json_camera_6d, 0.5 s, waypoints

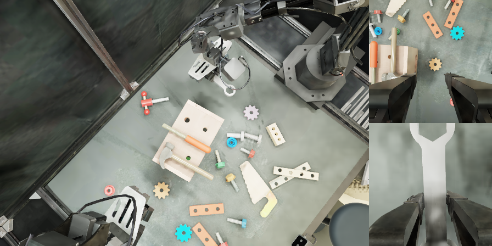R 95 -150 770, 25 39 88, -66 73 -14, 20. L -78 191 474, 37 20 91, -44 90 -2, 34. Camera 807, 0 -18 -98
{"right": {"position": [0.095, -0.150, 0.770], "rotation": [0.704, 0.553, -0.446, -0.664, 0.735, -0.137], "gripper": 0.020}, "left": {"position": [-0.078, 0.191, 0.474], "rotation": [0.820, 0.393, -0.417, -0.440, 0.898, -0.018], "gripper": 0.034}}

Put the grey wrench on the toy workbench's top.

{"right": {"position": [0.074, -0.107, 0.675], "rotation": [0.737, 0.515, -0.438, -0.623, 0.769, -0.144], "gripper": 0.000}, "left": {"position": [-0.078, 0.191, 0.474], "rotation": [0.820, 0.393, -0.416, -0.440, 0.898, -0.019], "gripper": 0.034}}
